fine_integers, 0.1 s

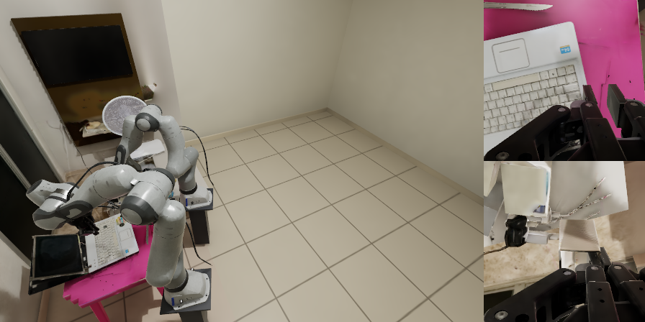R 492 -355 64, 36 3 -93, -8 100 0, 3. L 366 131 290, -28 -8 -96, -24 97 -1, 17. Camera -271 858 1240, -6 -79 -62, -100 8 0
49221,-35503,6371,-1084,27654,188,263,36558,13121,29030,3475,-28320,690,1712

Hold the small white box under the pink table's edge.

48678,-33972,7103,-1372,27708,307,9,37216,13406,28345,4152,-28205,848,1744
